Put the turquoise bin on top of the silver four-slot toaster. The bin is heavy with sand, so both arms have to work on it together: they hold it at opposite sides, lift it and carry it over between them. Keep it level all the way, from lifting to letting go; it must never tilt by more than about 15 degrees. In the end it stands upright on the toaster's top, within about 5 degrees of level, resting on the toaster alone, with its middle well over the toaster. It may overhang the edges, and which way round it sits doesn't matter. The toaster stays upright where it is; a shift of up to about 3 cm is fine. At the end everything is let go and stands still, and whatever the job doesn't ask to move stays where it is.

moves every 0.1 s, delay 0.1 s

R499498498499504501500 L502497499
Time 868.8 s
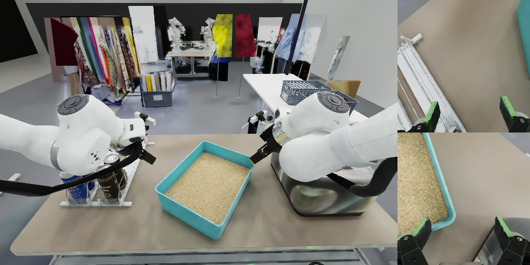C533 R552618383481586547576483562088e603507262 L445619380519585550584512448087e398509258

R498496497498508502500 L504495498499500499500
R496493494497511502495 L508492496498500498495
R496491493497514502495 L509490494498500497495
R495491491496516502493 L511490493499500498492
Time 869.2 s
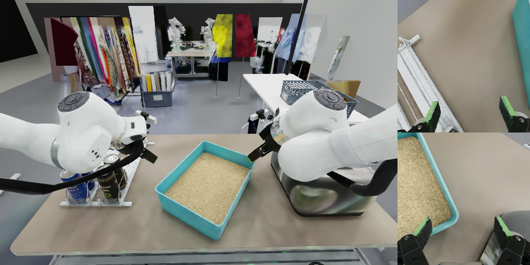C533 R551616381484587547584488553084e601508259 L447617379520585549585510448084e398509256

R495492490496516503500 L512491492498500498500
R494493490496516503493 L514493492498499497493
R494495489496517503500 L515493492498499497500
R493496488496517503494 L515494491498500498493
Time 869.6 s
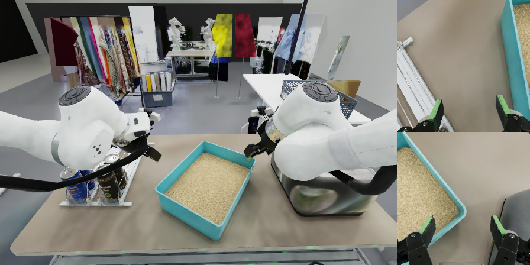C533 R549614377490589544595495531076e598509253 L452614377523585547585506448077e396509254

R493495488496516503500 L515495490498500498500
R493496488496516503494 L515495492498500497493
R493497488496517503500 L515497491498500497500
R492498488496517503493 L517497491498500497494
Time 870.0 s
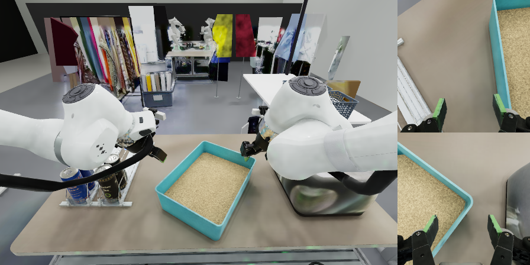C533 R546612371497592540600502504068e595510248 L460612373526586544585501448068e396509252

R493498488496516503500 L516497491498499497500
R492499488496516503493 L516499491498499498493
R493500488496517503500 L515500491498500498500
R493501489497516503494 L515501492498500498493
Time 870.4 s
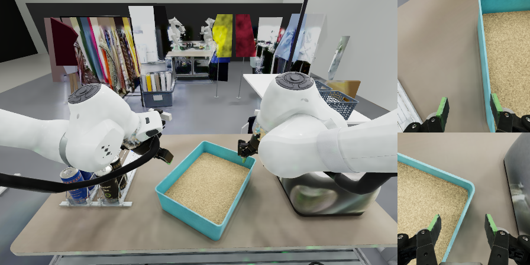C533 R543612367501594535598505483062e593511246 L465612370528586543585497448062e396509252

R494500491497513503500 L512501494499500497500
R496501493498510502500 L509501496
R497501495498508502500 L508501497499500498500
R497501495498508501500 L506503497
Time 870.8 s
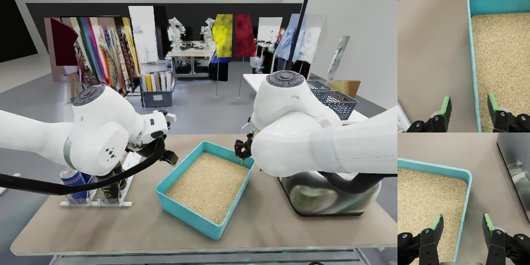C533 R541613364503595531593508465057e591511245 L470612367531586541585494448057e396509253

R497501495498509502500 L507502497
R497500496498507501500 L505501499499500499500
R498501497498506501495 L506501498499499498495
R497502496498508502495 L507502498499499498495
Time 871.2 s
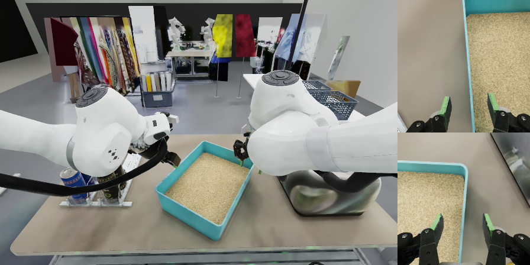C533 R540613362504596527589509455057e590511245 L472613366532586540585492448056e396509253

R497502498499505501500 L505501499
hold
hold
hold
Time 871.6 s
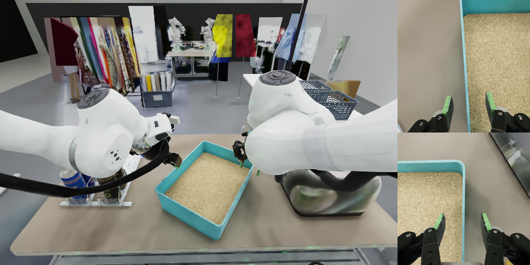C533 R539614361505596526586509450052e589511246 L474613365533586540585491449051e397509255

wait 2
R499507500 L500508500
R499514501 L501515500
R498523502500500501488 L502524499500501500488
R498526503500500501488 L503525499500501500488
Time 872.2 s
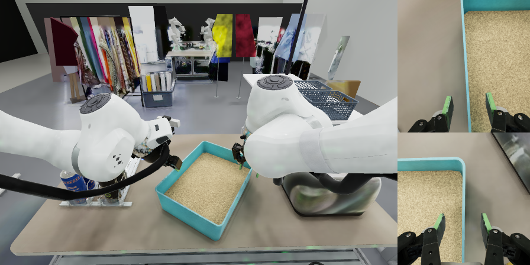C533 R539617361505597525586509450051e589511248 L474617365533586540586491449050e398509257

R498523502500500500479 L502522499500500500478
R499517501501500500488 L501517499501500500488
R499510501501500500479 L501510499500500500479
R500507500501500500490 L500506499500500500487
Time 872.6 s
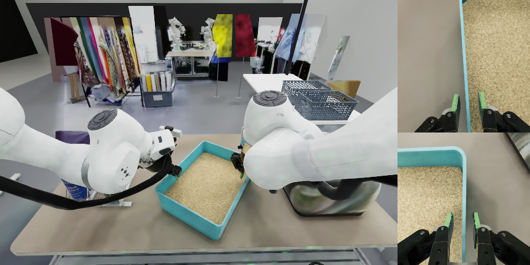C533 R538626361504597525586509450028e588510254 L474626365533586540585491449029e402509263

R500504501500500500485 L501502500500500500484
R500502501500500500494 L501502500500500499492
R500502501500500500491 L500502499500500500491
L500502499
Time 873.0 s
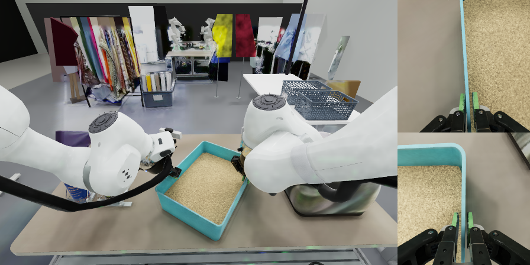C533 R538627361505597525586509450012e587510255 L475627365533586540586491449012e402509264

R500501500500500500493 L500501499500500500492
hold
R500501500501500500492 L501501499500501500492
R500502500501500500495 L502502498500501500495
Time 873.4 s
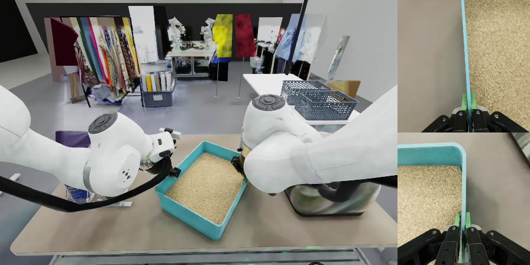C533 R538628362505597525586509449006e587510255 L474627365533586540586491449005e402509265

R500502500500500500495 L502502498500501500495
R500502500500500500495 L502502498500500500495
R500496500 L502496498
R500489500 L502489498
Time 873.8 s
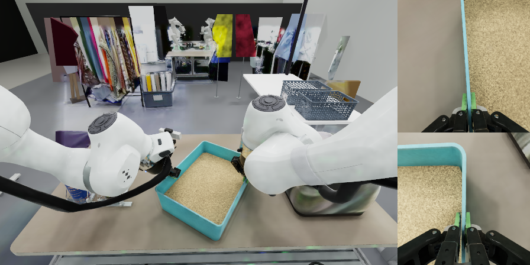C533 R538628362505596526586509449006e588510254 L474627365533586540586491449005e402509264

R500475500 L502475498
R500461500 L502462499
R499455504 L501454505503501499495
R498459506 L501458507503500498495
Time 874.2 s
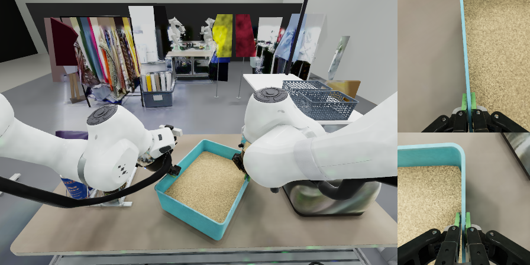C533 R538621360505597525586508449006e588510251 L474621363532587538585491449005e400509259

R499478505 L502476505
R500487503 L502485504
R499489504 L502487506
R499488505 L502486506503500499495
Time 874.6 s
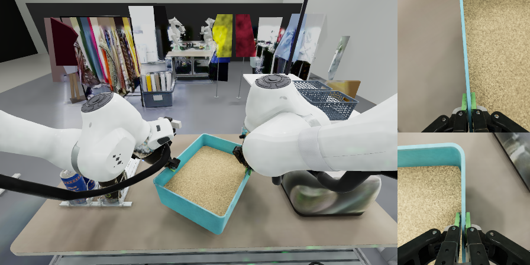C533 R538616360505597524586508449006e589511248 L474616363532587538586490449005e397509255

R499488505 L502486507503500499495
R499487505 L502486507503500499495
R499490503 L502489505
R499496500 L501494501
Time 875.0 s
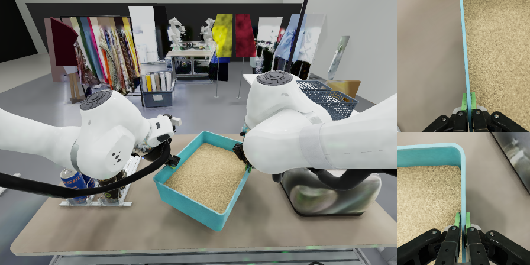C533 R538613362505596526586509449006e589511247 L474613365532586539586491449005e397509254

L501497500
L501497501
L501497501
L501498501
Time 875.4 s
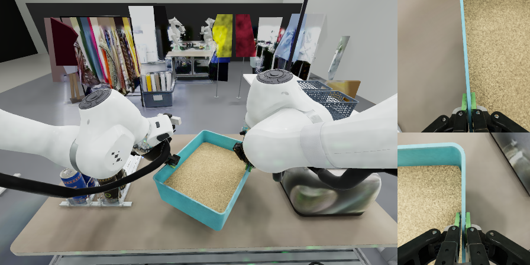C533 R538613362505596526586509449006e589511247 L474613365533586540585491449005e397509254

hold
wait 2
R499492500 L501491500
R500484499 L501483500
R501472499 L502472500
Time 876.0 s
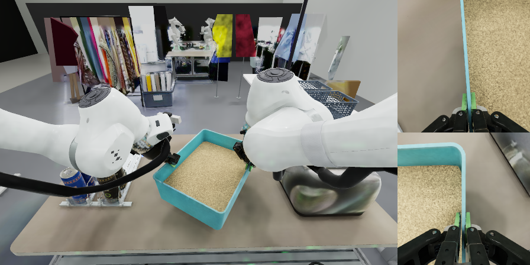C533 R538612362505596526586509449006e589511246 L474611365533586540585491449005e396509253

R503468499 L503469500
R507463500 L508464500
R511459501 L511460500
R519455501 L519456501
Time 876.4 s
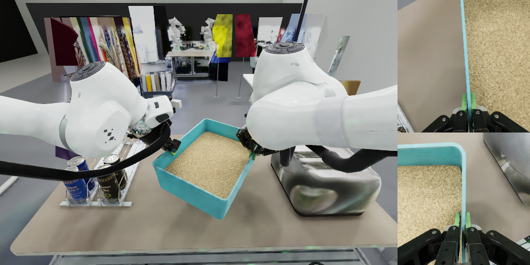C533 R540598362505596526586509450006e591513240 L476597365533585540585491449005e394510247

R524455501 L525457501
R534463502 L534464502
R540469503 L540470503
R541480504 L540482504
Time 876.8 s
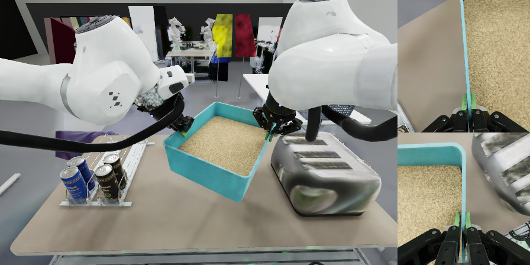C533 R551581362504597526586510450006e594514235 L487580365533585541585491449005e396510246

R537486505 L537489505
R531492505 L531494504
R532494504 L532496504
R536495504 L535497504
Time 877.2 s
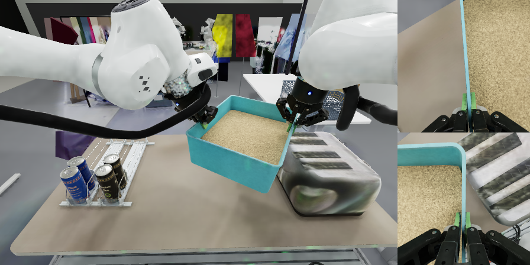C533 R566575363504597525586509450006e595515232 L502574367533585540585491449005e402509254

R536497504 L536499504
R535499505 L535501505
R534500505 L534502505
R532500504 L531502505
